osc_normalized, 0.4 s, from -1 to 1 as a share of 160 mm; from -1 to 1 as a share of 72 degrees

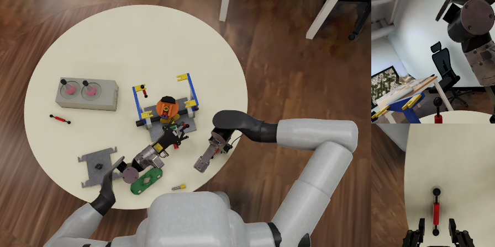R 336 -149 58, 0 0 -100, 69 72 0, 37. L 403 -14 183, 57 -82 8, -71 -54 -45, 11. Camera 63 -4 1176, 33 -2 -94, -11 -99 -2

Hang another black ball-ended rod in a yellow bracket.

[0.000, 0.000, 0.000, 0.000, 0.000, 0.000, -0.06, 0.169, 0.016, 0.033, -0.035, 0.022, 0.068, 1.00]
